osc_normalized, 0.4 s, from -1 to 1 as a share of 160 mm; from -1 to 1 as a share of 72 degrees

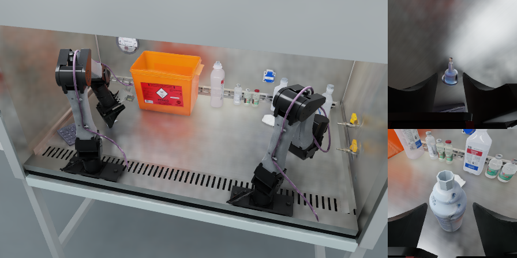R 339 -367 84, 87 49 -10, 49 -87 -2, 87. L 265 372 17, 17 -19 -97, -69 -72 2, 47. Camera -741 -257 907, 75 18 -64, 24 -97 0

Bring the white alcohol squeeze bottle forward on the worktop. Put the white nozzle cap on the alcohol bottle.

[0.000, 0.002, 0.002, 0.000, 0.000, 0.000, 0.00, 0.005, -0.003, 0.000, 0.005, 0.002, -0.003, 1.00]
